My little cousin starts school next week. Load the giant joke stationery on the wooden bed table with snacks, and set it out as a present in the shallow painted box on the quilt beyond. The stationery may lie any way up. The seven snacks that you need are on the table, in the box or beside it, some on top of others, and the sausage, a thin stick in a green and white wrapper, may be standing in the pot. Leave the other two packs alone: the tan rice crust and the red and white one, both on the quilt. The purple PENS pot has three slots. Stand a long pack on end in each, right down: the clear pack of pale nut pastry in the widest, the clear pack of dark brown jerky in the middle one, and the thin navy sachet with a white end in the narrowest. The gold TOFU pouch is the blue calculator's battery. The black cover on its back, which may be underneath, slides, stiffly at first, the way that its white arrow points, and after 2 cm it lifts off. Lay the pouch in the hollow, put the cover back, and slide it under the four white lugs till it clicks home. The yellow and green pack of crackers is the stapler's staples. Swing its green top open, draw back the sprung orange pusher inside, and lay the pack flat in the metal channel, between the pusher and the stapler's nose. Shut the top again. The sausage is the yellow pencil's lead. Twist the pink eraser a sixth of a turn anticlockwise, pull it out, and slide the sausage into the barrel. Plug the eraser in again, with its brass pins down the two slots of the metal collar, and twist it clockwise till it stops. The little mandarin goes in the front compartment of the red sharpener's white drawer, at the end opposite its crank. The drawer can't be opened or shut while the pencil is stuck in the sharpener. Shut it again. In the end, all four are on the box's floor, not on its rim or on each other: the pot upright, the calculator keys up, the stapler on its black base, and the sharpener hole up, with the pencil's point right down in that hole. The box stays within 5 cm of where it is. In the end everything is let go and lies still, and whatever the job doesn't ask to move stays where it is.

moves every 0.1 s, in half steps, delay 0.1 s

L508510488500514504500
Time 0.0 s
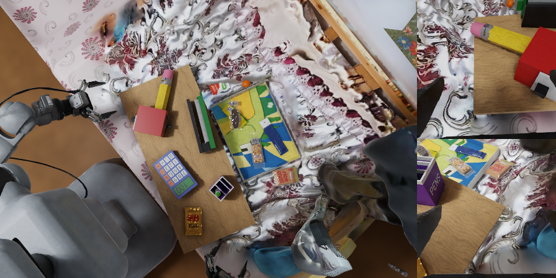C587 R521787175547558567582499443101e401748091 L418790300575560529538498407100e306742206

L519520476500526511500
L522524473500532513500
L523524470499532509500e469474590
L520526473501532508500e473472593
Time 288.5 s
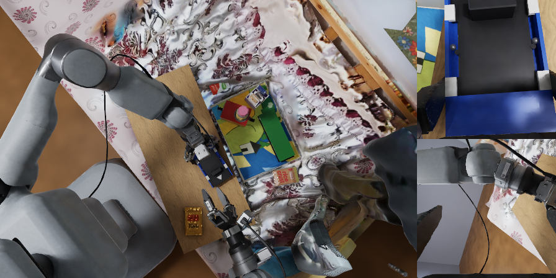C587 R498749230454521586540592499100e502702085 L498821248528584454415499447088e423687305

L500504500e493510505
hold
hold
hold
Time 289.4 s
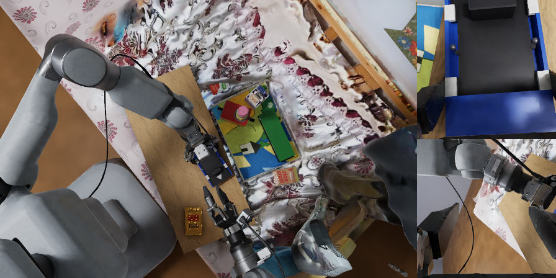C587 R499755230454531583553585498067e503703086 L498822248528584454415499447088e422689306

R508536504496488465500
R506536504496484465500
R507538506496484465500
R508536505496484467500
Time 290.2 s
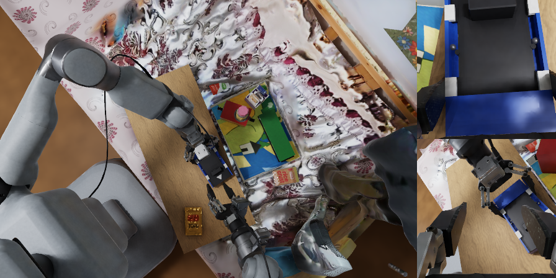C587 R504772229460560569588548509058e508708092 L498822248528584454415499447088e422689306

R506538504493478470500
R501540504491476471500
R504540505492476473500
R503540503492474473500
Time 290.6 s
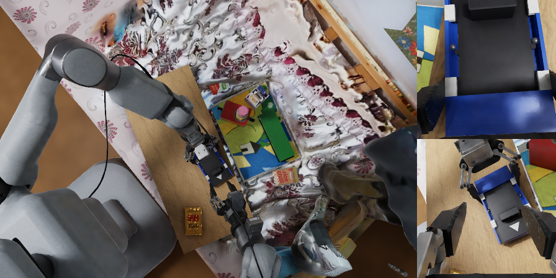C587 R506781230465573559594527521058e512711097 L498822248528584454415499447088e422689306

R505540502490474474500
R503540503491474476500e528498541
R501538504491476480500e527492539
R503532501491478482500
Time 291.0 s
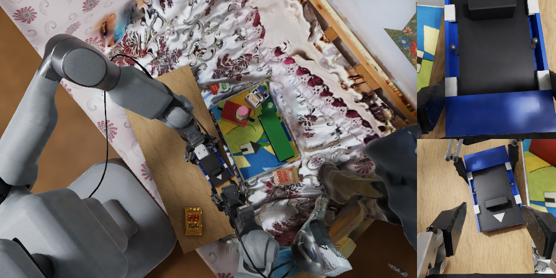C587 R508789230470582548592511537058e517713104 L498822248528584454415499447088e422689306

R503526501493482486500
R498514501495490493500
R497512503498492494500
R500516500497490492500
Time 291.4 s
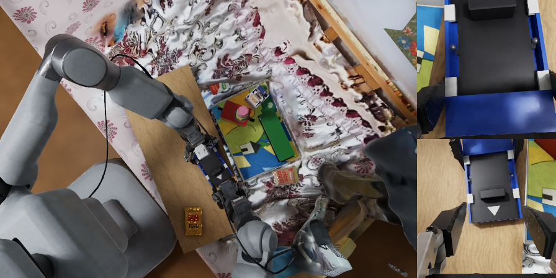C587 R509793230474587542589505546058e520712109 L498822248528584454415499447088e422689306

R496516501495488493500e514486520
R498514501496490495500e515482522
R501512502495490493500
R502516499495490493500
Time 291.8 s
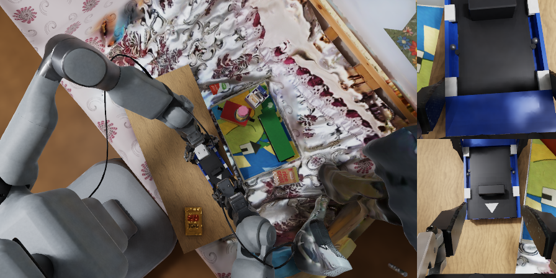C587 R510796230475589538585502552058e522710112 L498822248528584454415499447088e422689306

R496510501499492496500
R496506500
R496502500
R496502501
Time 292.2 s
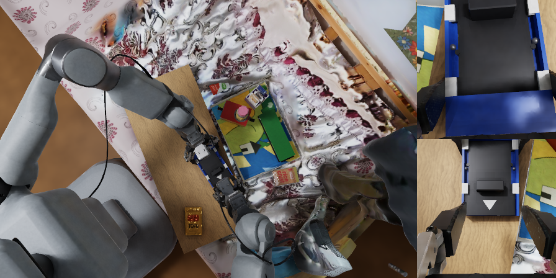C587 R510798230476590536583500555058e523710114 L498822248528584454415499447088e422689306

R496502501
R496502500
R496502500
R496502500
R496502500
R496502500
R496502501
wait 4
R490524512
R482542521
R480538514
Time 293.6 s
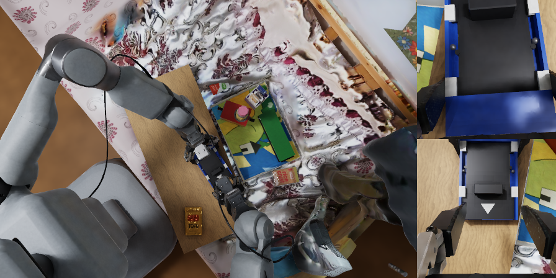C587 R509800232477590536583499556058e523711116 L498822248528584454415499447088e422689306

R488532509
R493530511
R490532508e507500519
R495520504e507490514
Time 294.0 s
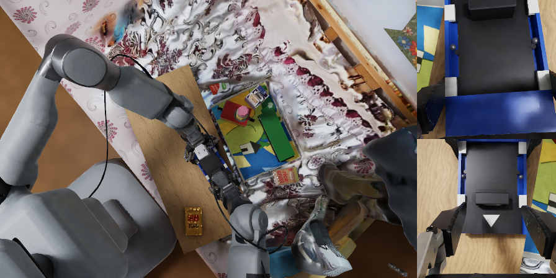C587 R506807235476590536583500556058e524714120 L498822248528584454415499447088e422689306

R499514503
R500512506
R496514506
R497514503
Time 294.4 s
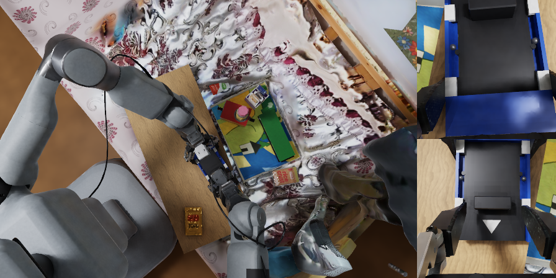C587 R506810236476590536583500556058e525714122 L498822248528584454415499447088e422689306

R497514503
R497514503e507488512
R494514502e507486514
R500508500
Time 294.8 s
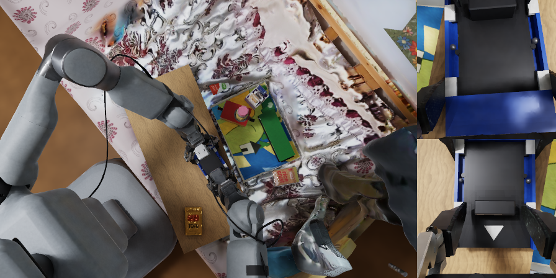C587 R505813237476590536583500556058e526713124 L498822248528584454415499447088e422689306

hold
hold
hold
hold
R503500501499500498460
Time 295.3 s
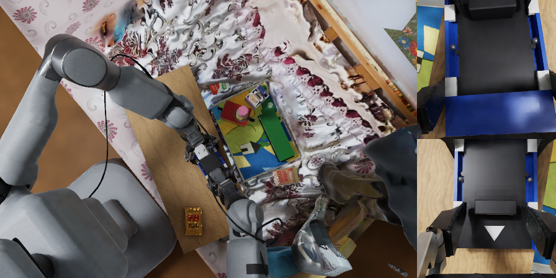C587 R505813237476590535583500556058e526713125 L498822248528584454415499447088e422689306

R501500502499500498460
R500500500500500500460
R500500500500500500462
R500500500500500500462
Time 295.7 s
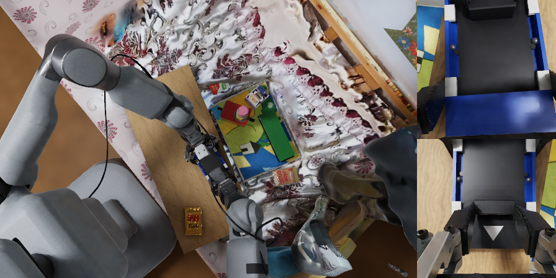C587 R505813237477591535583500556040e526713125 L498822248528584454415499447088e422689306

R499500498500500500462
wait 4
R504500492
R508500486
R507500489
R508502488
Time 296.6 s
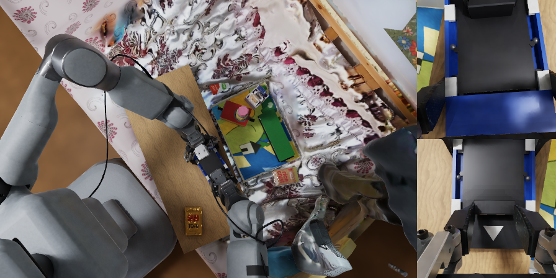C587 R505813236477590536583499556040e526712124 L498821247528584454415499447088e422689306

R510502486 L500502504
R511502483e502480495 L500502504
R510502486e503478497 L500502504
R510500488
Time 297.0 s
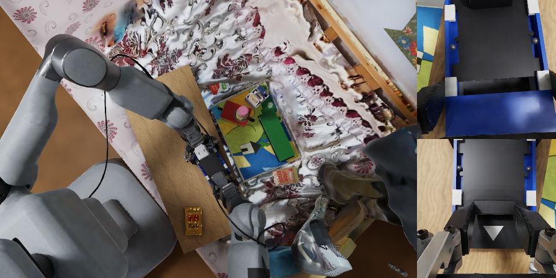C587 R507813234477590536583500556040e526710122 L498822247528584454415499447088e422689306

R508500488
R505500492
R503500497
hold
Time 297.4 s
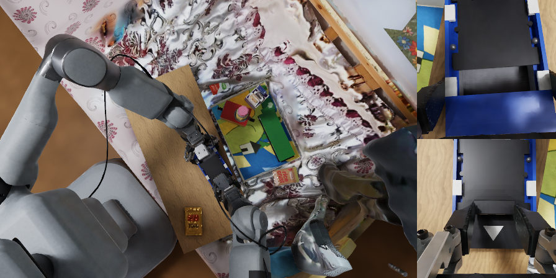C587 R508813232477591535583499556040e526709121 L498822248528584454415499447088e422689306

hold
hold
R501488497 L500498500502500499514
R501478497 L500498500502500499513
R509464484 L500498500500500500511
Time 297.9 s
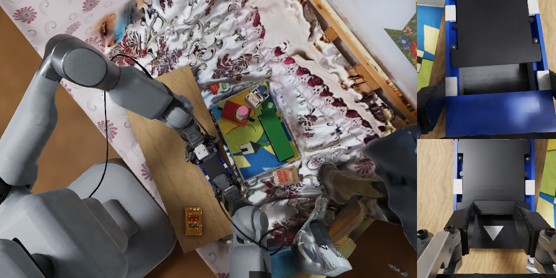C587 R508812231477591535583500556040e525708120 L498822248528584454416499447092e422689306

R519454472
R532448465 L490476512
R530446466 L481450524
R519468482 L484452525
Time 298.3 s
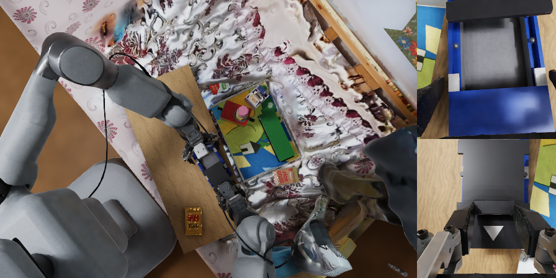C587 R512804225476591535583501556040e523704114 L497818250528584454416499446099e420687306

R508488497 L488470513e472482510
L488482507e478492510
L492484503
Re504486505 L494486502
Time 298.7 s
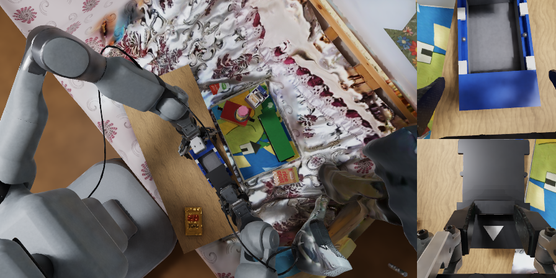C587 R513801223477591535583500556040e522703111 L495812253528584454416499446099e415682309

Re504484505 L492488503
L492488503
L492490503
L492492503
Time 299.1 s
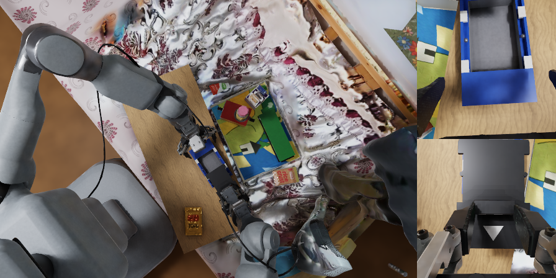C587 R514801223477591535583500555040e522701112 L494810254529584454416499446099e413681309

L494496502
L494498500
L495500498
L495502498
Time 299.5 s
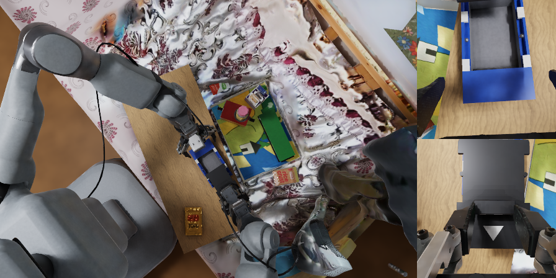C587 R514801223477591535583500556040e522701112 L494809255529584454416499446099e412680309

L495502498
L495502498
L495502498
hold
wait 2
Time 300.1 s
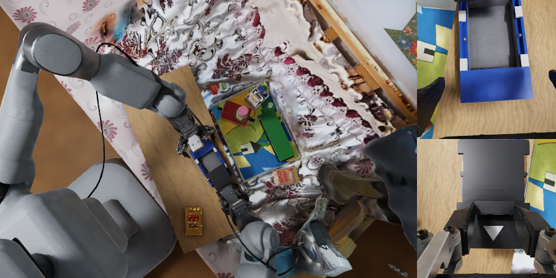C587 R513801223477591535583500556040e522701111 L493809254528584454416499446099e412680309

hold
R515500484504502494490 L496490472497510499500
R531500467508506488490 L490480444497518499500
R537502455508510486490 L491472429496522500500
R533500456508508488490 L490476427496522500500
R530500455508508488490 L491484429495518498500
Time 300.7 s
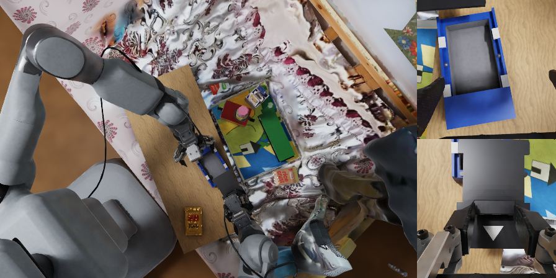C587 R520800218486590541585489552040e517700102 L491806244522584450410498457099e415678307

R534504453508508486490 L488486426495518498500
R530504455508508488490 L488492426495518498500
R530504455508508488490 L487494424493518498500e521520492
R532504454508508488490 L485498425494516500500e519526495
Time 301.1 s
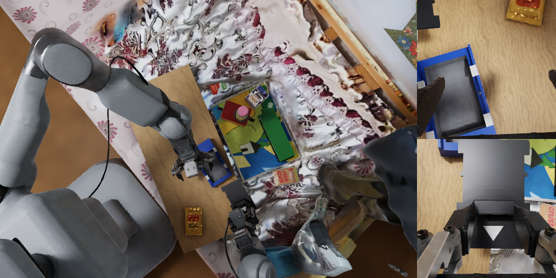C587 R527800209497588548586477546040e509700092 L489803230517582445405499469099e420678305

R515504471504506494490 L487502424494516500500
R503504486 L486504422493518498500
L487504430493518498500
R500502496 L492502454496510500500e510530498
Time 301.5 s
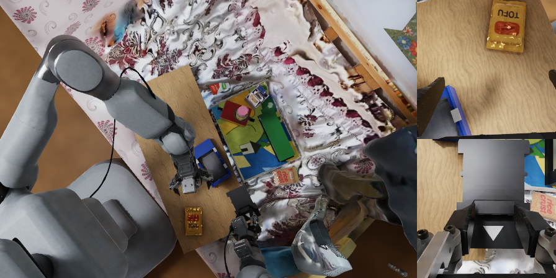C587 R530800205502586551586473543040e504700087 L486804214509579440402498483099e426683302

R500502496 L496506465497508499500e503536503
R500502496 L498508465495508498500
R502502495 L495508463495510498500
R502502495 L498508471496508500500
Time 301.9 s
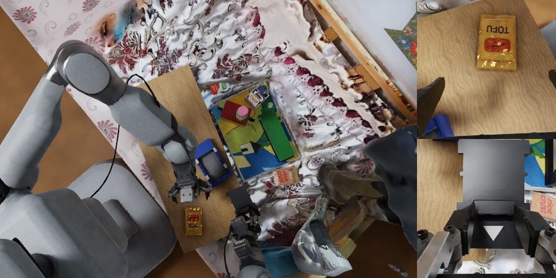C587 R530800205502586551586473543040e504700087 L484805208507578438401499488099e428688302

R501502497 L499506479496506500500e503530501
R501502497 L500504483e496532506
R501502497 L501502485498502501500
L501502485497504499500
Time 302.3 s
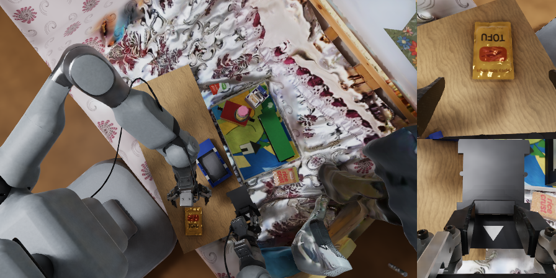C587 R530800205502586551586473543040e504699087 L484806204504577436400499493099e429692302

L501504487e499524503
L500504487498504501500e495528504
L500500487
L506500493
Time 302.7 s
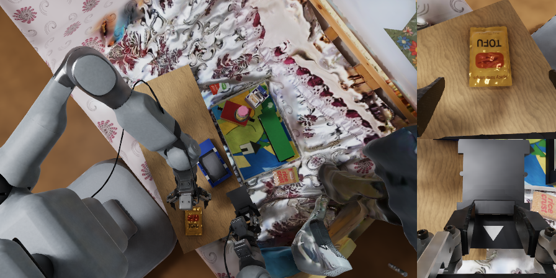C587 R530801205502586551586473543040e504700087 L483807202502577436400499496099e429695302

L503500497
hold
hold
L505522479499502498482
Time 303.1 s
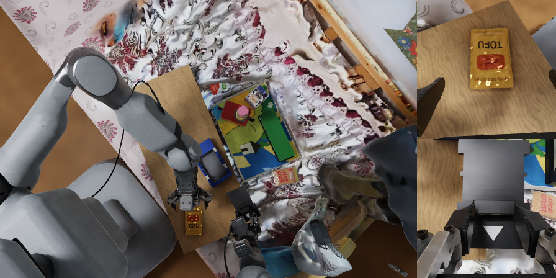C587 R530801205502586551586473543040e504700087 L483807201502576436400499496099e430696301

L510538464499504498482
L503530469498504501487
L505526479
L505528479e505536492
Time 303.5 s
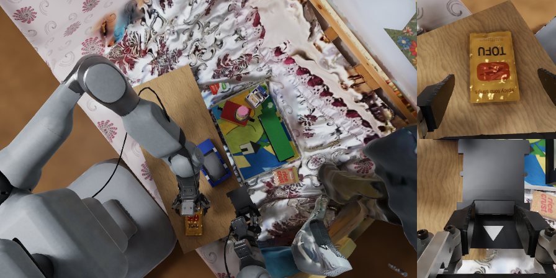C587 R530801205502586551586473543040e504700087 L484812196501576435400500498082e433701298

L500528477e505538492
L501514485
L503510490
L505512492
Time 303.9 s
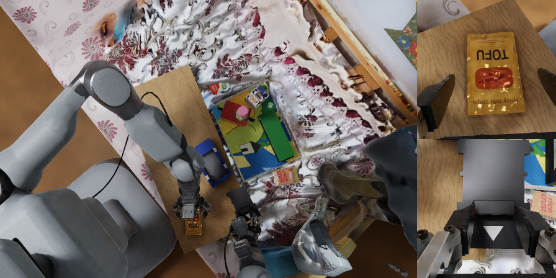C587 R530801205502586551586473543040e504700087 L484817192501576435400500498082e435706297

L502514489
L501512491
L500512494
L502512493
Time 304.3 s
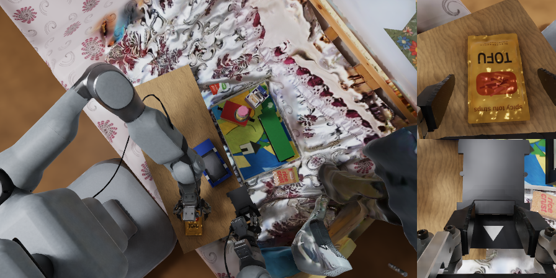C587 R530801205502586551586473543040e504700087 L485819190501576435400500498082e436708295

L501512491
L500510496
L500506500
hold
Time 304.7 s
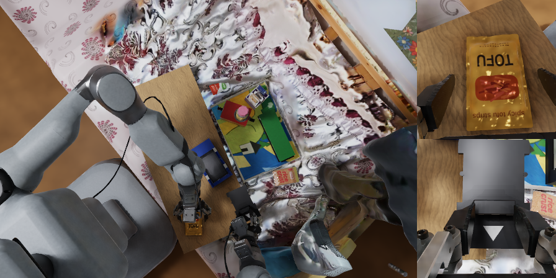C587 R530801205502586551586473543040e504700087 L485820189501576435400500498082e437709295

hold
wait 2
L500500500500500500460
L500500500500500500460
L500500500500500500460
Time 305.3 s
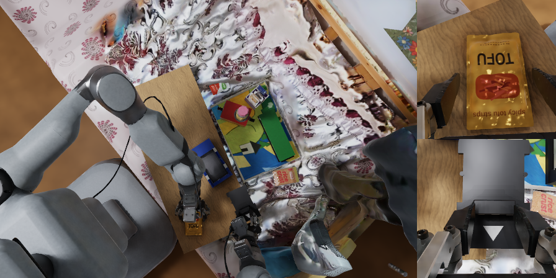C587 R530801205502586551586473543040e504700087 L485820189501576435400500498067e437709295

L500500500500500500460
L500500500500500500460
L500500500500500500460
hold
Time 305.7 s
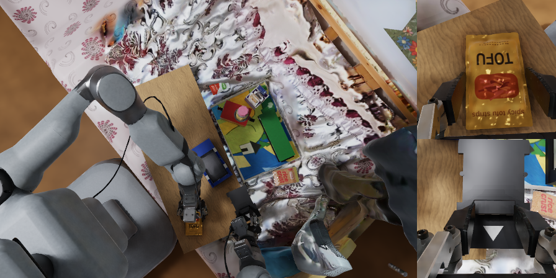C587 R530801205502586551586473543040e504699086 L485820189501576435400500498061e436709295

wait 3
R512500485 L501470502
R524500472500502496490 L502440506500496500490
R531500469500504496490 L507426506
R524500472501502497490 L512446527500490500490
R528500471502502495490 L519462551502482499490
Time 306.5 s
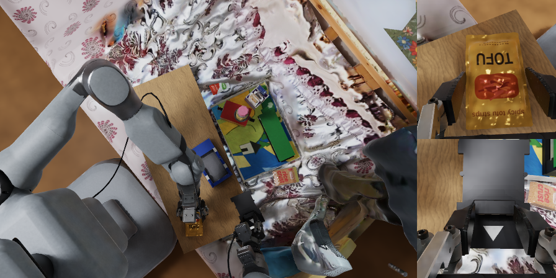C587 R534801200504586551586471542040e501699084 L486811191503576435400499495061e434703298

R527500469 L521472563502480499490
R513500483 L520476561500482500490e454490532
R504502494 L524482564500482500490e455492529
L523482562500482500490
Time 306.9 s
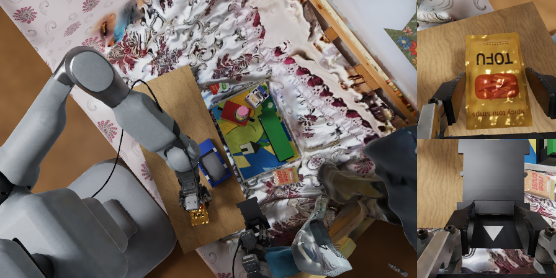C587 R539801195507586551586469541040e498699081 L490806204512577437402500481061e425699304

L524486564500482500490
L525490568500482500490
L525492568502482499490
L525496568500482500490
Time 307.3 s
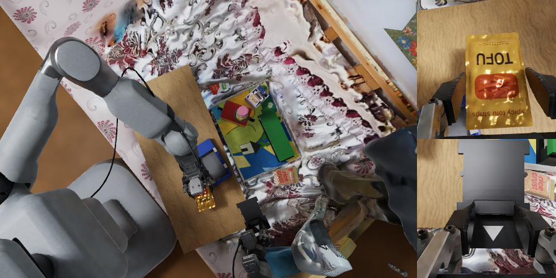C587 R539801195507586551586469541040e498699081 L495804217519577439405499469061e418698309

L525500568500482500490
L524504564500482500490
L515502539500490500490
L511504530498490501490
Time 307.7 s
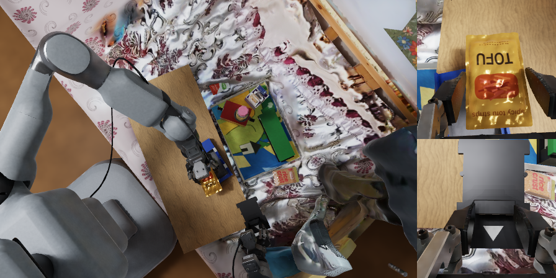C587 R538801195506586551586469541040e498699081 L499804229526577442409500458061e412697311

L511506530497490499490
L512508532499490498490
L509508524500490500490
L505506519498492501490
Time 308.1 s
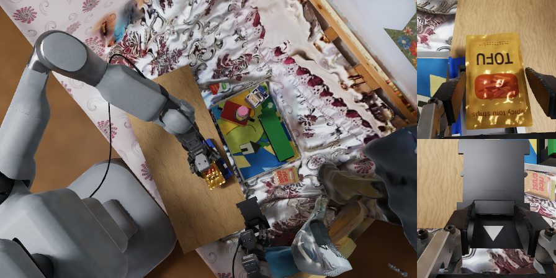C587 R538801195506586551586469541040e498699081 L502806235531577444412500452061e410698312

L504504516e500492500
L505502513498496501490e502490499
L506502515500496500490
L506500515500494500490
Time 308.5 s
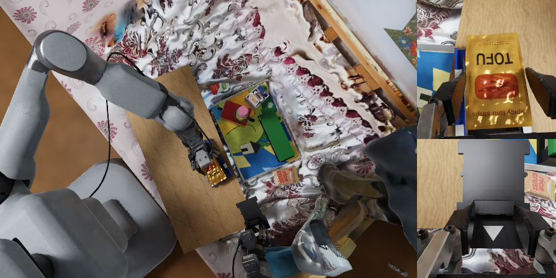C587 R538801195506586551586469541040e498699081 L502807238532576444414499449061e410698312

L506502515
L503502509
L501500504
hold
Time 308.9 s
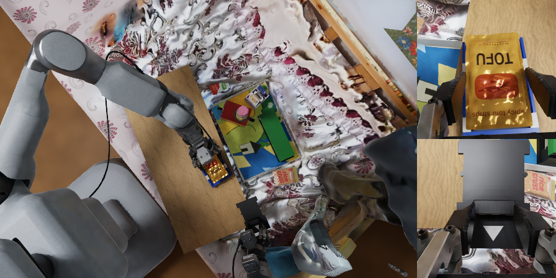C587 R538801195506586551586469541040e498699081 L503807240534576445415499447061e409698313

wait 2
L497516499499498498490
L497528499
L492532501
L499524503
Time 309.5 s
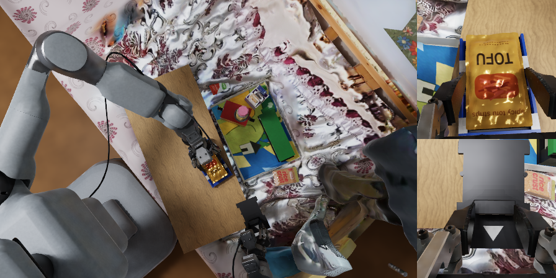C587 R538801195506586551586469541040e498699081 L503810240535576445415500447061e409700312

L501520502
L500518500e517496494
L500512500e517488494
L501508504
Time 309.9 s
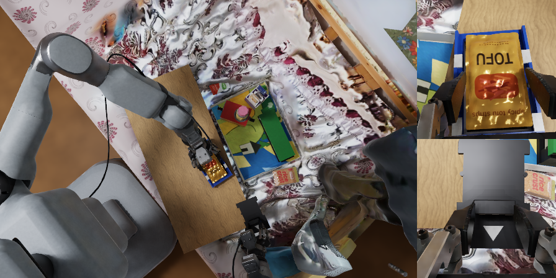C587 R538801195506586551586469541040e498699081 L502814240535576444415499447061e411701312

L504508505
L503512503
L500514500
L501508502
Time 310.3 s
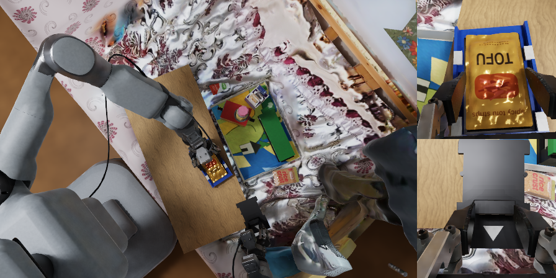C587 R538801195506586551586469541040e498699081 L502816240535576445415500447061e412701311

Le509492497
Le509492497
hold
hold
